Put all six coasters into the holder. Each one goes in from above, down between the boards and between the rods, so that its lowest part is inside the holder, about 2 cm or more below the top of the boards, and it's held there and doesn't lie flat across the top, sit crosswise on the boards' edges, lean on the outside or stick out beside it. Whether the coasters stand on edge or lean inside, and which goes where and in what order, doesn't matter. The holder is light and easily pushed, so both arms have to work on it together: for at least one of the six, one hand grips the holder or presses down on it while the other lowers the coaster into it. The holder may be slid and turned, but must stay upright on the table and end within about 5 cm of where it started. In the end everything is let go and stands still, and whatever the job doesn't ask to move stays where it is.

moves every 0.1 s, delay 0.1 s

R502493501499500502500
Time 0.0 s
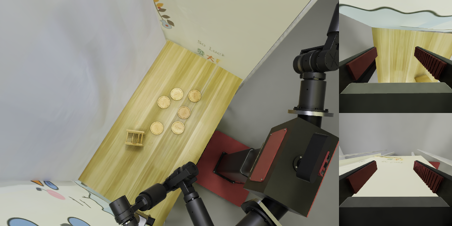C578 R588777418475596512583528452087e676727434 L465826202498600496411500546087e507794239

R505489499499498503500 L498498501
R512473501498497507500 L498498501
R519459502497496510500
R530447501495495517500
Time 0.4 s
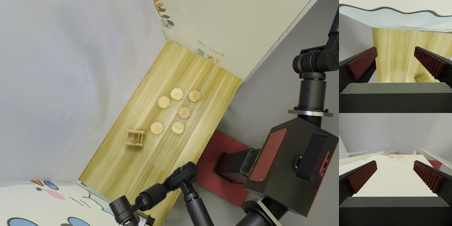C578 R591769419467594510582533453087e681731433 L465826202498600496411500546087e507794239

R539441500495494521500
R548442498495494527500e530550491
R552445494495492531500e524557490
R552448490493493540500
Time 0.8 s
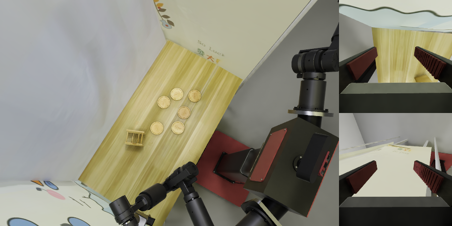C578 R605748419443582502573552457087e693744430 L465826202498600496411500546087e507794239

R552450487491494546500
R549453486489494550500
R545455485487493552500
R542458483488488552500
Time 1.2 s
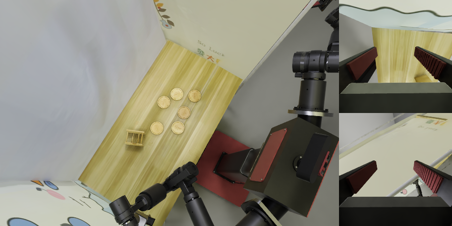C578 R629724414403522486525584453087e694780422 L465826202498600496411500546087e507794239

R541461482491485551500
R535462474502480548500
R529464467513477546500
R518466451528480538500
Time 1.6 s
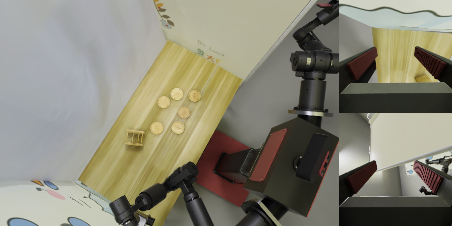C578 R643710408414459468481582446087e672806417 L465826202498600496411500546087e507794239

R510468439538486532500
R499474428545494522500
R492481423549502515500
R479492422550509506500e513410540
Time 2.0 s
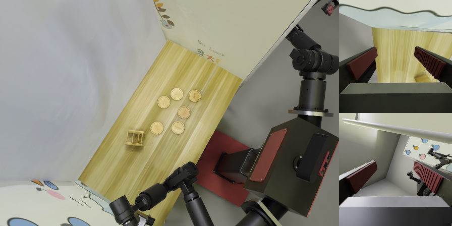C578 R647696382447458427446584490087e644790429 L465826202498600496411500546087e507794239

R469501425549513498500e532401532
R459512433547515492500
R452520439544516487500
R446529447540517483500
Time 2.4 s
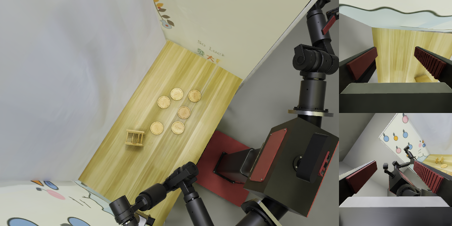C578 R636695356436504423449573546087e653758441 L465826202498600496411500546087e507794239

R443535453537518480500
R441540459533519479500
R441543464530520480500
R440546470525522483500
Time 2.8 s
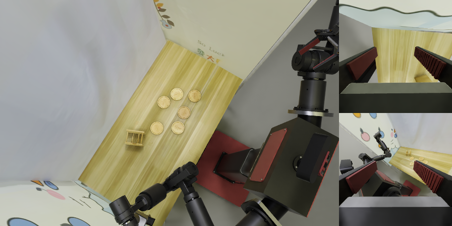C578 R614706337428554456482547587087e666714431 L465826202498600496411500546087e507794239

R440547474522524485500
R440549478519523489500
R440551481516522492500e459446416
R441552485514520494500e453462421
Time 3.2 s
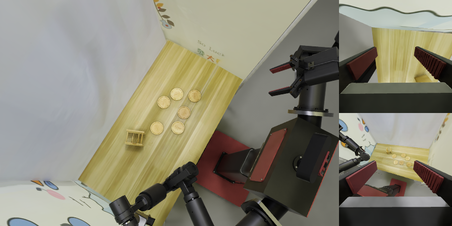C578 R586725324434575502525518595087e658678398 L465826202498600496411500546087e507794239

R441553487512517496500
R442554489510513497500
R443555490508510497500
R445557491504506495500
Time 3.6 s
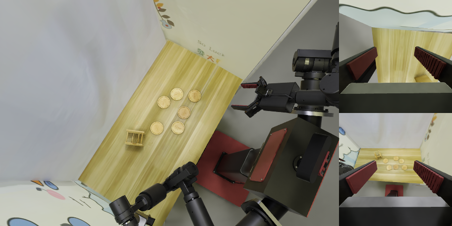C578 R561745318440576527547505588087e640668371 L465826202498600496411500546087e507794239

R446559492502503493500e439514470
R448561493500500492500e437520482
R449563492499498491500
R451564494497496490500
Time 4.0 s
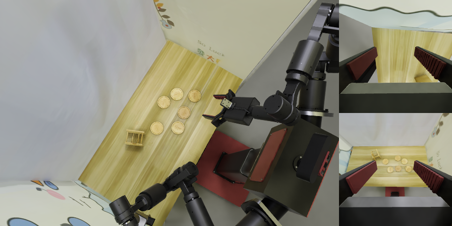C578 R538766314447580528549502587087e617674359 L465826202498600496411500546087e507794239

R452565495496495490500
R453566498496494490500
R454568499496493489500
R456568500496492490500e450551510
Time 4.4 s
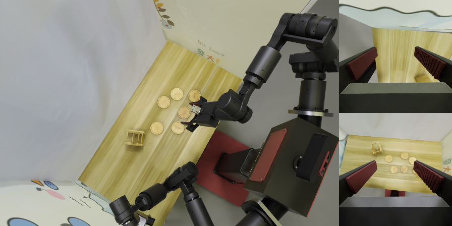C578 R516790311455587519541501591087e596687360 L465826202498600496411500546087e507794239

R458569500497492491500e454555509
R461572499498491491500
R464573496498490492500
R469575495498489492500
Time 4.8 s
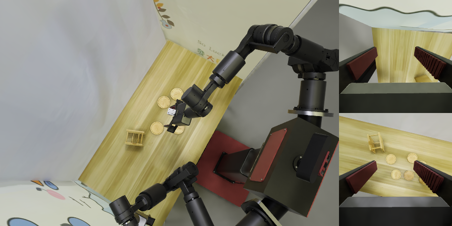C578 R497816312463592511528500596087e579708362 L465826202498600496411500546087e507794239

R473577493499488492500
R482576493499489492500
R489575493499489492500
R496563494499491494500
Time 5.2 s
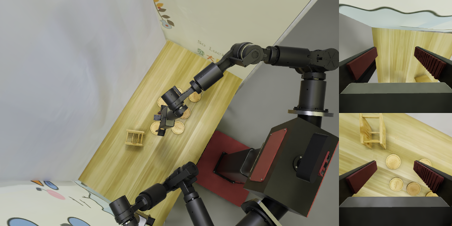C578 R484844311471596504509499600087e569731358 L465826202498600496411500546087e507794239

R501553495499494495500
R504536497500495496500
R505523496500498497500
R505513496
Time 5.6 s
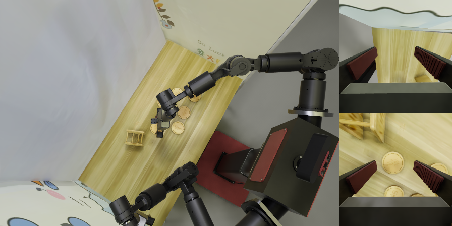C578 R482860311476597501501499600087e567746353 L465826202498600496411500546087e507794239

R505507497
R505504497
R504503497
R504503497
R504504497
R503503498
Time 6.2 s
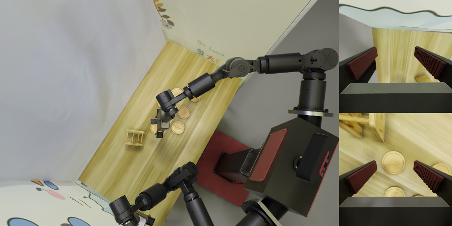C578 R482862310476597501500499600087e567748352 L465826202498600496411500546087e507794239

R502501499
hold
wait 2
R501506499
R502512498
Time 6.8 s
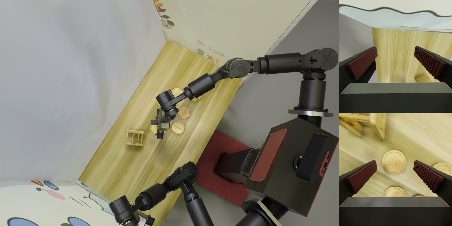C578 R483863310477597501500499600087e567748351 L465826202498600496411500546087e507794239

R504515496
R504515497
R502514499
R501513500
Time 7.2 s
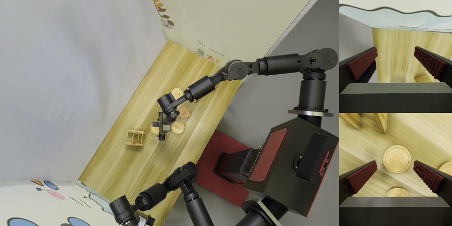C578 R485869308477597500499500600087e567751350 L465826202498600496411500546087e507794239

R500509500
R500506499
R500503499
hold
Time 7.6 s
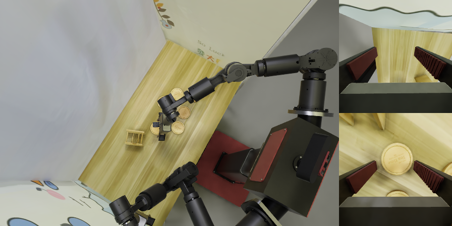C578 R485872308477597500500500600087e567754349 L465826202498600496411500546087e507794239

hold
hold
R500500500500500500495
R500500500500500500495
R500500500500500500490
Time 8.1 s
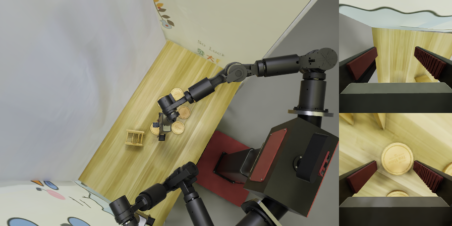C578 R485872308477597500500500600087e567754349 L465826202498600496411500546087e507794239

R500500500500500500490
R500500500500500500490
R500500500500500500490
R500500500500500500495
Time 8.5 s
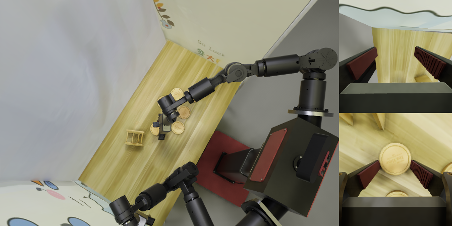C578 R485872308477597501500499600075e567754349 L465826202498600496411500546087e507794239

R500500500500500500495
R500500500500500500495
R500500500500500500505
R500498500
R500496500
R499490500501497502500
R499485501501494504500 Le504493508
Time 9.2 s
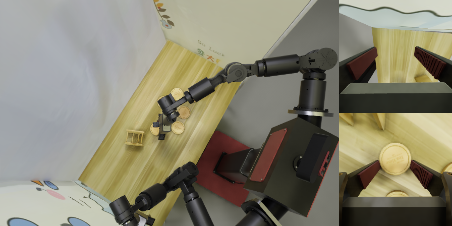C578 R485872307477597501499499600075e567752350 L465826202498600496411500546087e507794239

R496478502505481513500 Le505491509
R494472503510469521500
R495465504516461525500 L499500507497502500500
R492461505520457528500e510447510 L498501513494504500500
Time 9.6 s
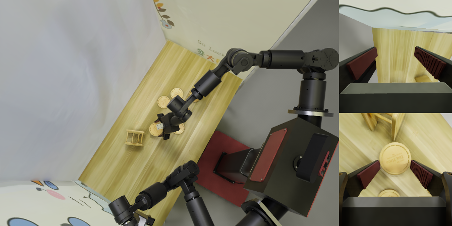C578 R483862307456590499469486594075e568738359 L465826202499600495411501546087e509793241

R490459504525456528500e511454497 L490505527485514502500
R490459503528458527500 L482508538478521503500
R488459502531460526500 L472515542476530505500
R488461500533461525500 L463522536475535507500
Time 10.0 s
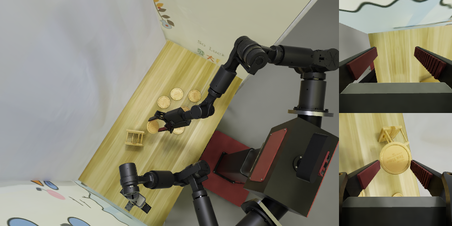C578 R478846309427567493439439551075e572721359 L459828215491596475423509563087e519800241

R486463500533463525500 L465527540480536511500
R485465500534465525500e501496501 L470527545486537513500
R485469500535468525500 L483524552492534516500
R486472499534470525500 L494520557497530518500
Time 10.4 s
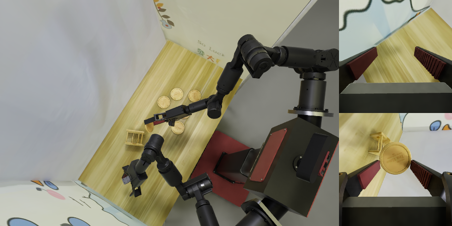C578 R472830309413545478459411482075e573716357 L446839232459584464459519589087e524817224

R486477497535471525500 L505515560500526519500
R486481497535471525500 L511511560503522519500e518521462
R486486495535472525500e494514502 L516508560504520518500e516515468
R487490496535473526500e492517505 L518505559504517519500
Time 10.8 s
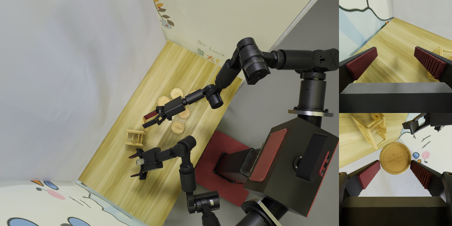C578 R467821308413529459509429430075e572719354 L450846257429569484489511599087e532827208

R489496495532474526500 L520502559505515519500
R491500495532474526500 L522500559505513519500e504502491
R494503495526478522500 L520497552504510516500e495498500
R495503496520483517500e495518509 L516494545503509515500
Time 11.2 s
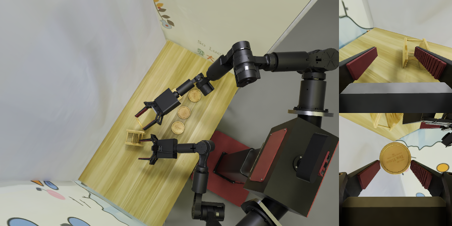C578 R462819306423522440556480420075e569726356 L460849279413550503506503600087e536830201

R497503497512490510500e497511511 L510493533503506510500
R497501499504496505500 L506492524502504507500e488495508
L501491514502502504500e486495507
L497489509501502503500
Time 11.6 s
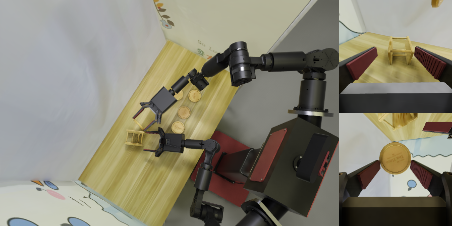C578 R461820304428522434568500427075e567731358 L465851289409539510512501599087e535829202

L496490507
L496491507
L497491507
L497490506
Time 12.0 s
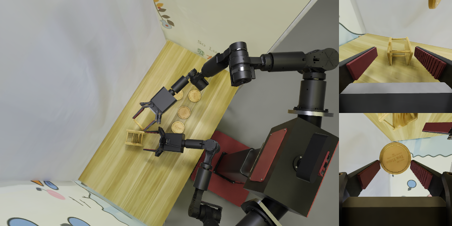C578 R461820304428522434568500427075e567731358 L465850289408538511512502599087e533829202

L498493504
L499497503
L499498502
hold
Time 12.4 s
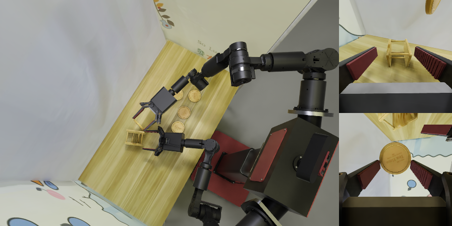C578 R461820304428522434568500427075e567731358 L464849290408537511513501599087e533829202

hold
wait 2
L498507504
L496514508500501500500
L495517506e485496502
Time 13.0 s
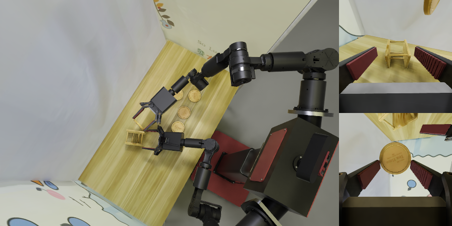C578 R461820304428522434568500427075e567731358 L463850292408537512513501599087e533829203

L496517503e481495501
L494516502
L495517501
L495514500
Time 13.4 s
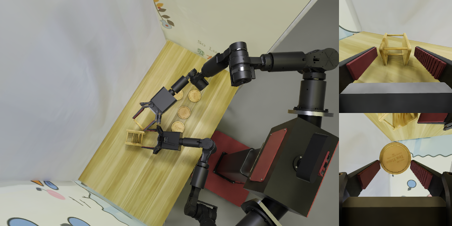C578 R461820304428522434568500427075e567731358 L462856293408537512513500599087e529827204

L495511500e484495501
L494509500e481493502
L491505501
L495503501
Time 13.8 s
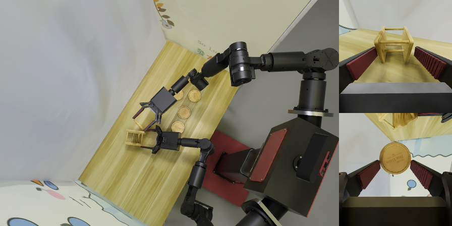C578 R461820304428522434568500427075e567731358 L460862294408538513514500599087e525826204

L499501500
hold
hold
L500500499500500500495
L499501498500500500495
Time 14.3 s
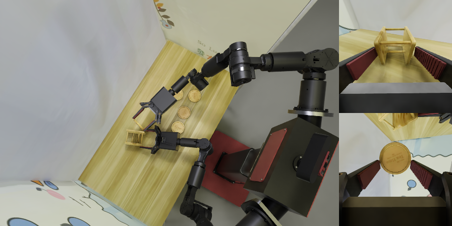C578 R461820304428522434568500427075e567731358 L459862293408537512514501599087e524826204

L499501499500500500490
L500500499500500500490e493498500
L500500500500500500490e494498500
L499499500500501500490
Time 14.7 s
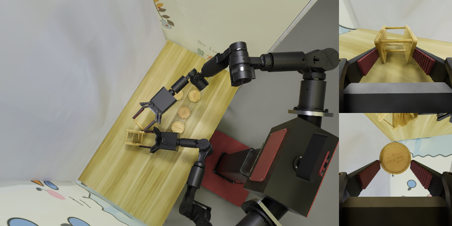C578 R461820304428522434568500427075e567731358 L459863293408538512514501599075e523825204

L501500500500502500495
L503500500500503500495
L506500500500506500495
L509500500500509500505e482500480
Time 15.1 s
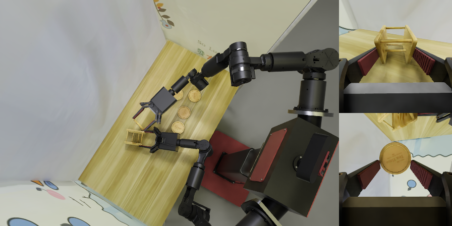C578 R461820304428522434568500427075e567731358 L459862294408537515517500599075e521825202

L509501499500511500500e479499476
L508501500499512500500
L509502499499511500500
L509501499500510500500
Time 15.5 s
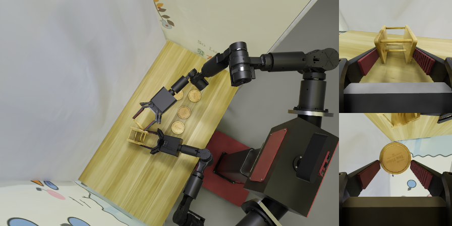C578 R461820304428522434568500427075e567731358 L463862294412537529531501595075e515826193

L506501499500507500500
L504501498500505500500
L503501499500503500500
hold
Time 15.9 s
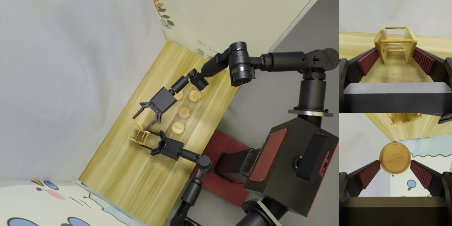C578 R461820304428522434568500427075e567731358 L465862294415537537540500592075e512826187

hold
hold
Le511506494
Le524512490
Le532514489
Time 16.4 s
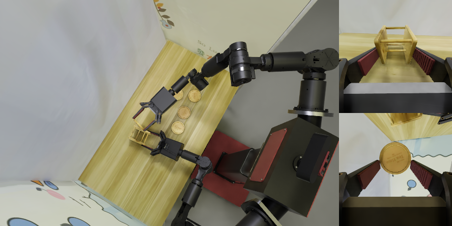C578 R461820304428522434568500427075e567731358 L465862294415537538541501591075e513826185

L500502499e535514489
Le539513490
L499501497e543513490
L499502496e546512491
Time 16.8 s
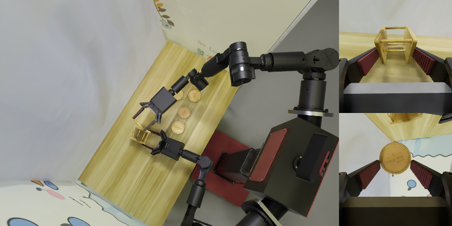C578 R461820304428522434568500427075e567731358 L466861295415537538541500591075e523831182

L498502496
L498502496
L498501497
L498501498
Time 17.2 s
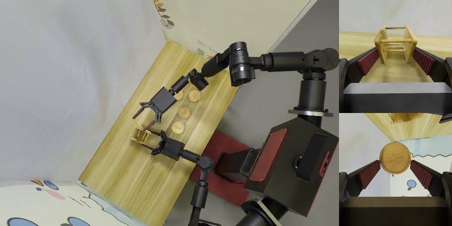C578 R461820304428522434568500427075e567731358 L466862295415537538541500591075e532833180

hold
hold
hold
hold
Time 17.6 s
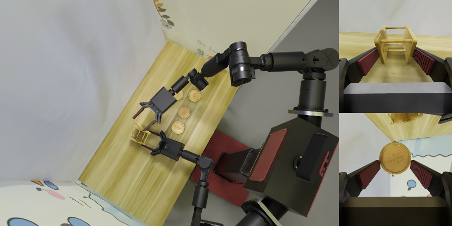C578 R461820304428522434568500427075e567731358 L466862294415537538541500591075e535834180

hold
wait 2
L500500499500502500500
R500501499 L500500499500503500500
R498506496 L499500498500506500500e479496483
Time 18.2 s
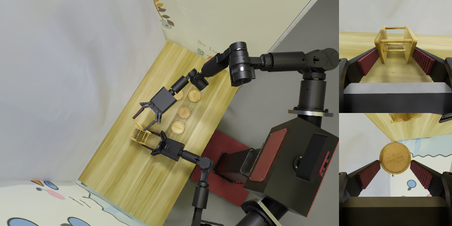C578 R461820304428522434568500427075e567732358 L466862294416537539542501591075e534833178

R497510492 L498500498500510500500e471494474
R496517487e498515503 L496500496499512500500
R495522483e497521503 L497501495499513500500
R493525482 L497501495500513500500
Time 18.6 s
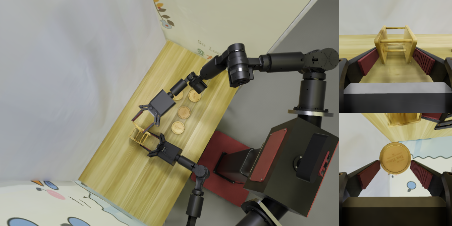C578 R459825301428521434568501427075e566736358 L465862294422537550554501584075e525831168

R492525482 L497501495500513500500
R493523484 L497501496500512500500
R494519487 L497501496500511501500
R496513492e500514506 L498501496499508501500
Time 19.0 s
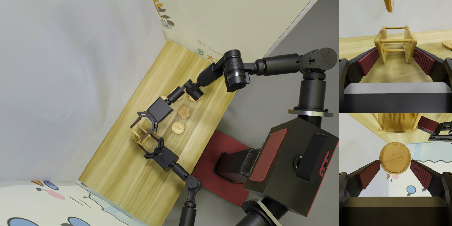C578 R456834295428521434568501427075e566746357 L465862293432537564569501573075e517826155

R498507495e500508510 L498501497499505500500
R499507498 L500500499
R499510501
R501508501
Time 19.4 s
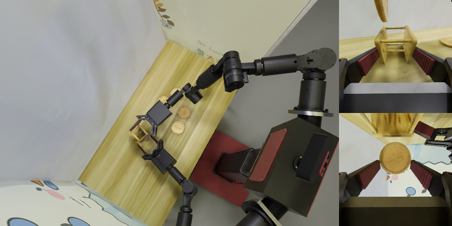C578 R455838292428521434568500427075e566751358 L464863292436537567573501568075e514824150

R501503500
hold
hold
R499503499
R497506498
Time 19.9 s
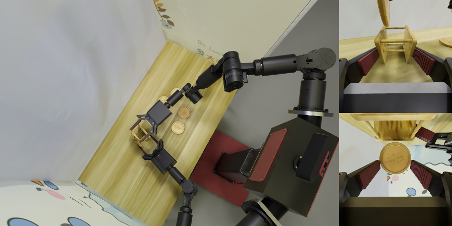C578 R455839293428521434568500426075e566753358 L464863292436537568573501568075e514823150

R497509498
R498510498
R500511499e501512508
R501511500e502512509
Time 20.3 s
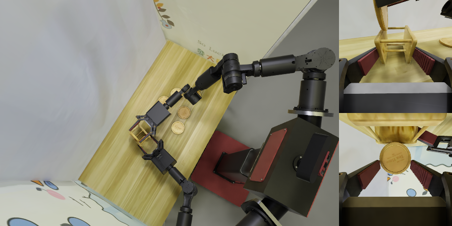C578 R454842292428521434568501427075e566757358 L464862292436537568573501568075e514823150

R500511501
R499511501
R500512500
R500511500
